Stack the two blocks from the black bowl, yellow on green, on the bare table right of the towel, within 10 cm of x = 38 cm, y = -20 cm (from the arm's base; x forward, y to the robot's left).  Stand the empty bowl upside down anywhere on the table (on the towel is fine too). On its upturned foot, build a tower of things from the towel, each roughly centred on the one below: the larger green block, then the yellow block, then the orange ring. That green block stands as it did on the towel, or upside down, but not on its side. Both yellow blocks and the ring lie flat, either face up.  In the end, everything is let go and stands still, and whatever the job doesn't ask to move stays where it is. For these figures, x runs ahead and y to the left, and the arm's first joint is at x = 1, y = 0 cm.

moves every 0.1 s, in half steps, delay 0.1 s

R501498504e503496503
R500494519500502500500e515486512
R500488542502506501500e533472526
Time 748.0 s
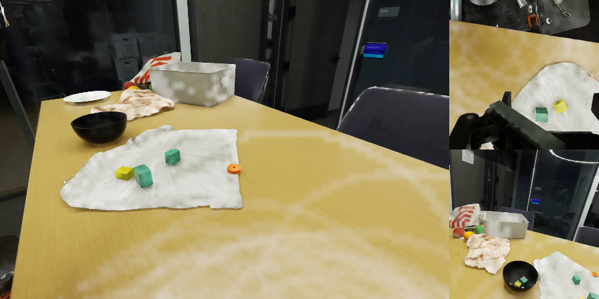C527 R423511337495600494434502575088e384444231

R497480575501510503500e557454548
R498474609503516503500e582438575
R497474641501520504500e603424606
R498482667498526506500e617420639
R496494692496530505500e623424668
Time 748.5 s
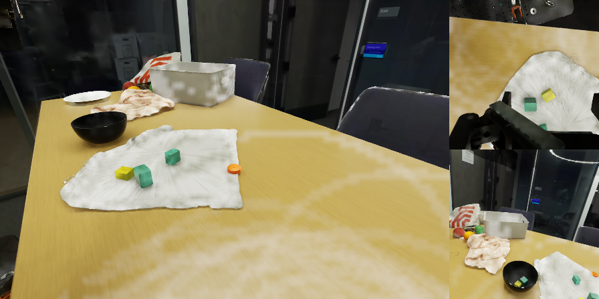C527 R421508352494600499440497580088e392438240

R491512711494532504500e619436697
R484532726494536504500e610454719
R475554735493538502500e593476734
R466576736492540499500e576500743
R456596733493542495500e553524746
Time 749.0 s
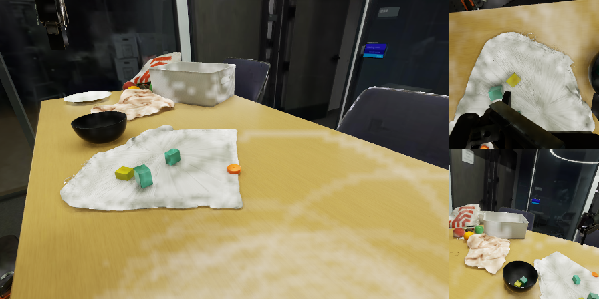C527 R416513387491600500459496591088e408431269

R448612726494540494500e531548738
R443624711494540492500e510566724
R439628691497538490500e493580705
R440628670498534487500e479586681
R444618646500530487500e470588653
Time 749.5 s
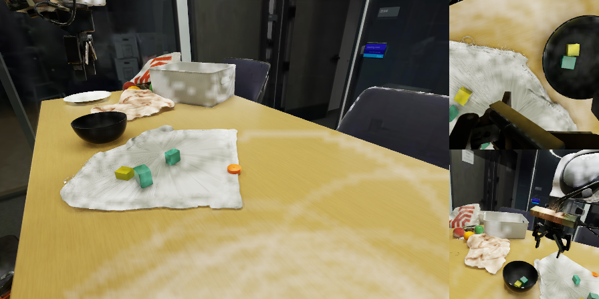C527 R404536420494600499480500598088e412438304

R451602623502524488500e467582624
R464578597504520489500e471570594
R480550574503514491500e479552565
R495522551503510492500e486532540
R504502535504508495500
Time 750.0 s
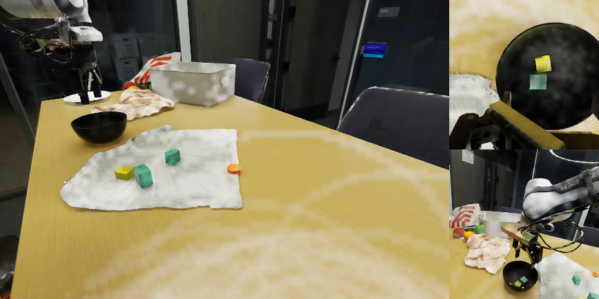C527 R395553434498600498490502600088e408449321

R510492527504506495500
R508490520504504495500
R505492517502504494500
R504496514
R504496512
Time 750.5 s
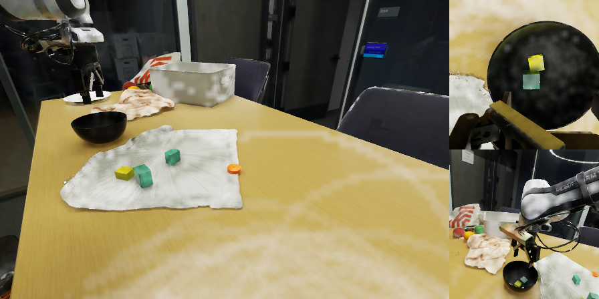C527 R396552436498600499492500600088e408450323

R506498513
R506498513
R506498513
R506498513
R506498513
R505498510
R504500508
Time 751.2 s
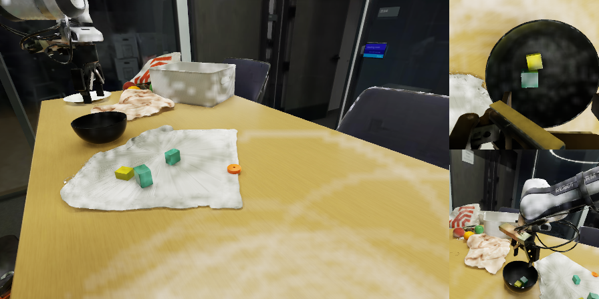C527 R396552437500600500493500600088e407450323

hold
hold
hold
hold
hold
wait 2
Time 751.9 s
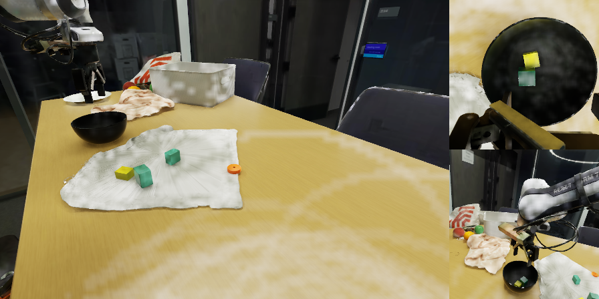C527 R397552438500600500493500600088e407451324

R502506494500498500460
R503512491500496500460
R511530481500494500460
R516548472500490500470
R520562467501488503480
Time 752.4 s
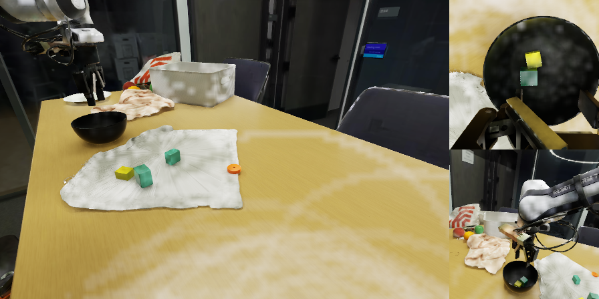C527 R397554436501600498493502600055e407451324

R519568469503486503489
R517568476505488504500
R512564485505490504500
R505562491505492504500
R502560494506492502500
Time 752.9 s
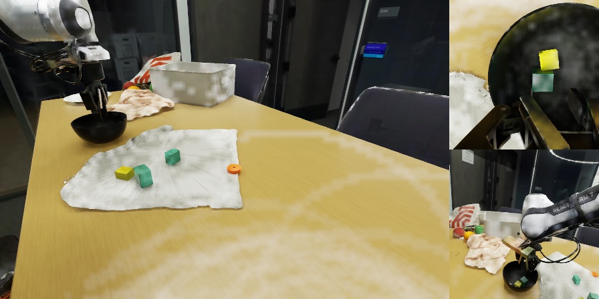C527 R400567433501600498490503599044e408453325

R501558496506492502500
R503554497506492502500
R503546497505494504500
R503538497505494504500
R503528497505494504500
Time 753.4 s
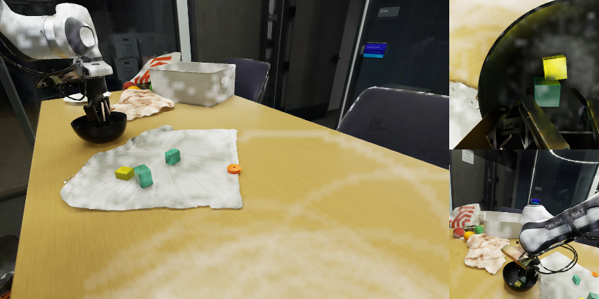C527 R400576432501600497489503599044e408455328

R503520499505494504500
R503512499505494504500
R503506499505494504500
R503502499507494505500
R503502499507494505500
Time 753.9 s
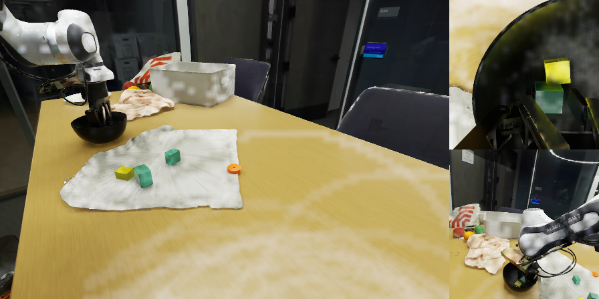C527 R400578432501600497489503599044e407456329

R503502497505494504500
R504502495505494504500
R504504495505494504460
R504504495505494504460
R504502495505494504460
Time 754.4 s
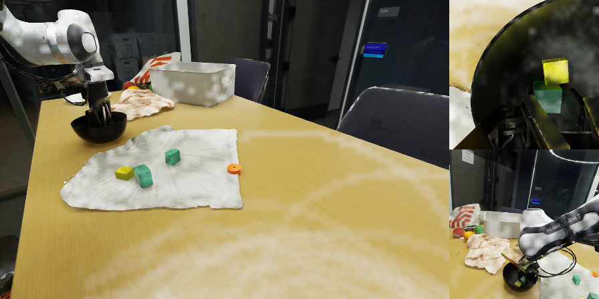C527 R400578433501600498489502599030e407456329

R502502494505494504470
R502504494505494504472
R502504494505494504472
R502502494505494504472
R502504494505494504490
R502504494505494504490
R502504494505494504490
R502504494505494504490
R502494494505494504490
R503486492503494503490
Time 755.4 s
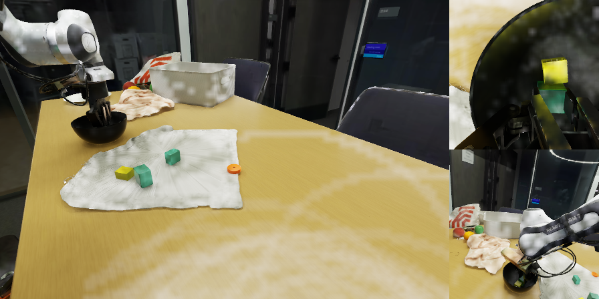C527 R400578433501600499488501599029e408456329

R501462492
R501438492
R499400491
R498370487
R515378463
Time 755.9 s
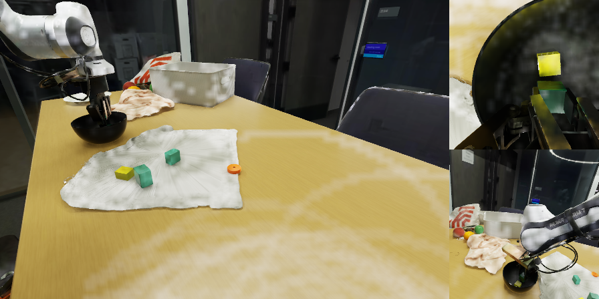C527 R401569434501600501487499599029e408453325

R531398443
R546426423
R556458407
R561478399
R562488397
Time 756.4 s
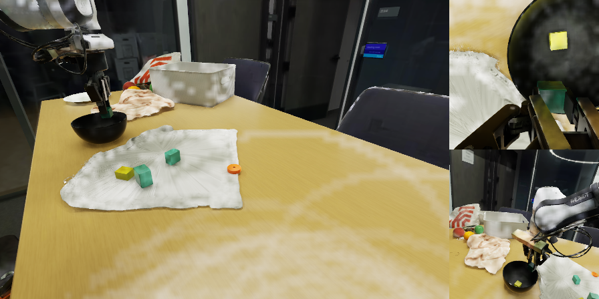C527 R409556426501600500487500599029e411444316

R544490416
R543490420
R544488418
R550490414
R541488425
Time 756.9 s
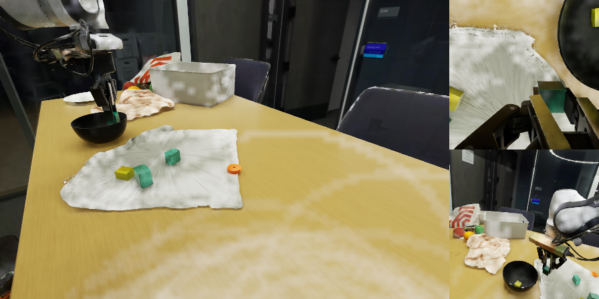C527 R420556412501600498487502599029e414439306

R544488424
R546488423
R551490416
R542490428
R545490427
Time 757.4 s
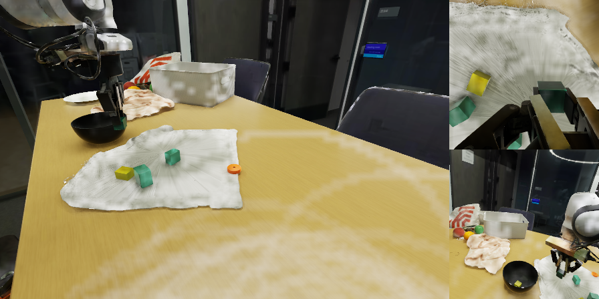C527 R430556400501600498487502599029e416435297

R546488425
R552490419
R544490431
R547490427
R547490426
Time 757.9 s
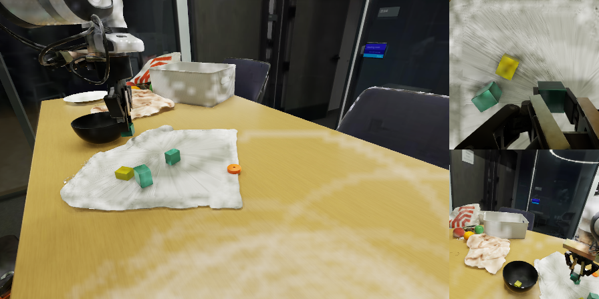C527 R439556389500600498487502599029e417432288

R554492419
R545492431
R548492430
R549490428
R555492422
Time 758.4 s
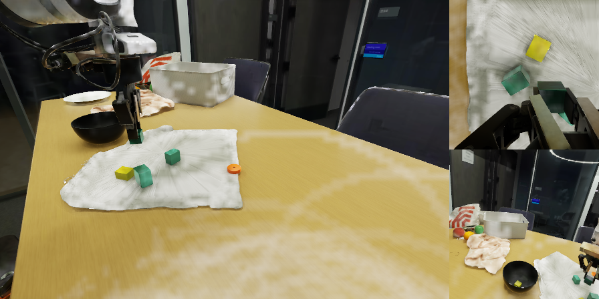C527 R450556376500600498487502599029e418431279

R545492433
R545492431
R546492429
R553494423
R544494435
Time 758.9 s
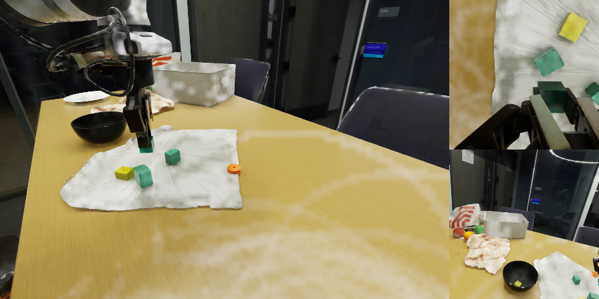C527 R459556365500600498487502599029e418430272

R547494434
R547494432
R554494426
R543494437
R544494435
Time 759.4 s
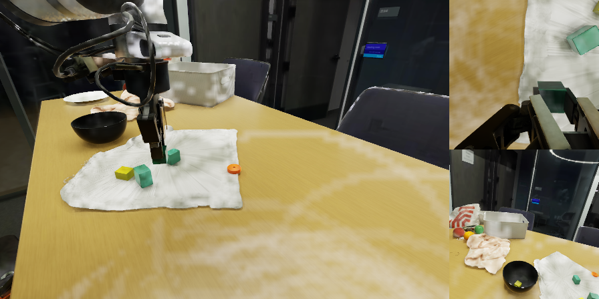C527 R471555352499600498488502599029e418430264

R547494434
R553496428
R543496439
R543498437
R547500434
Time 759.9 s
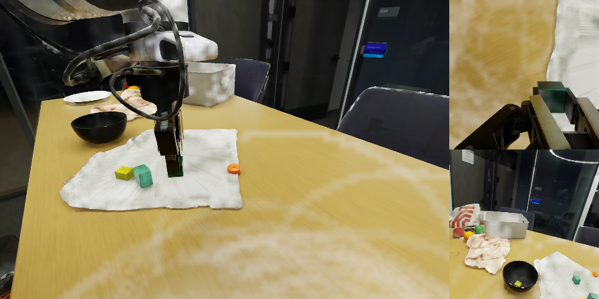C527 R479555341499600498488501599029e418430260

R553502428
R543502439
R538522446
R534542451
R534556452
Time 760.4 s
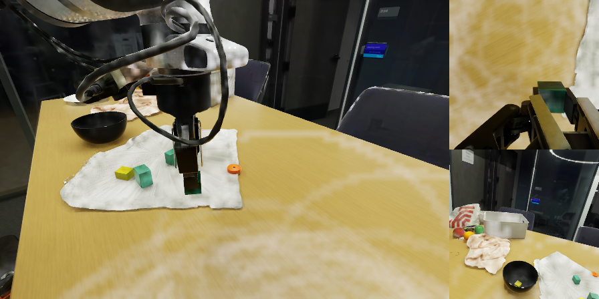C527 R488557330499600499487501599029e418431258

R528568461
R523568472
R517564483
R512552489
R510544495
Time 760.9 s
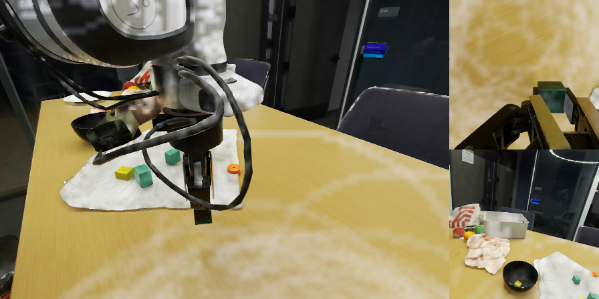C527 R492568325500600499487501599029e422431262

R507538498
R504532501
R501530503
R498528506
R498522506
